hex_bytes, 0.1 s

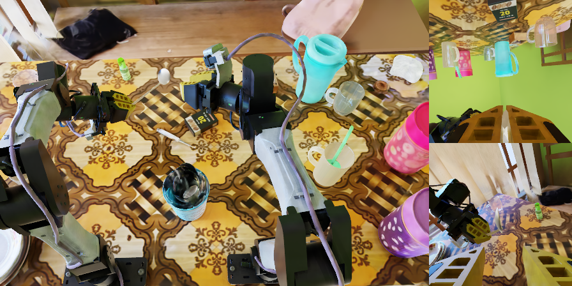R -60 571 473, -85 19 49, 52 35 78, 35. L -216 668 481, 84 42 33, -34 -6 94, 2. Camera 878, -1 87 49, 100 1 0

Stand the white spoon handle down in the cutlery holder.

8267EA8648298067D3A3D800800800800800800FFF
